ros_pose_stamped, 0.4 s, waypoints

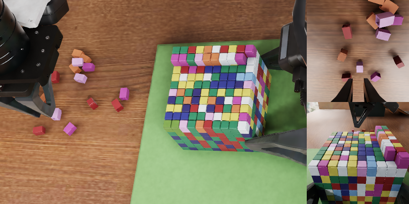R 326 10 28, -2 99 -14, 100 2 0, 81. L 318 249 33, -18 1 -98, 4 -100 -2, 13. Camera 25 -203 698, 37 41 -83, 18 -91 -37
right_pose: {position: {x: 0.3263, y: 0.0099, z: 0.0281}, orientation: {x: -0.527, y: -0.538, z: -0.459, w: 0.471}}
right_gripper: {position: 0.0806}
left_pose: {position: {x: 0.3178, y: 0.2487, z: 0.0331}, orientation: {x: -0.996, y: -0.022, z: 0.090, w: 0.007}}
left_gripper: {position: 0.0127}

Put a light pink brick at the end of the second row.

right_pose: {position: {x: 0.3263, y: 0.0099, z: 0.0283}, orientation: {x: -0.528, y: -0.538, z: -0.459, w: 0.471}}
right_gripper: {position: 0.0784}
left_pose: {position: {x: 0.3346, y: 0.2491, z: 0.0363}, orientation: {x: -0.989, y: -0.023, z: 0.149, w: -0.001}}
left_gripper: {position: 0.0115}
